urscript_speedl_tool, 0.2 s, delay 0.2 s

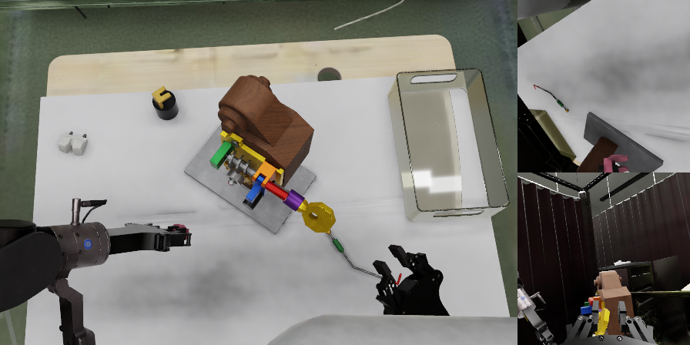R 167 697 118, -56 -49 67, 71 13 69, 23. L -126 831 185, 63 73 26, -77 56 31, 10. Camera 964, 0 95 32, 100 0 0

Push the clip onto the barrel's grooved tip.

speedl(in_tool([0.000, 0.000, 0.000, 0.00, 0.00, 0.00]), a=5) # right
rq_move(167) # right
speedl(in_tool([-0.040, -0.053, -0.010, 0.32, -0.43, -0.47]), a=5) # left
rq_move(255) # left
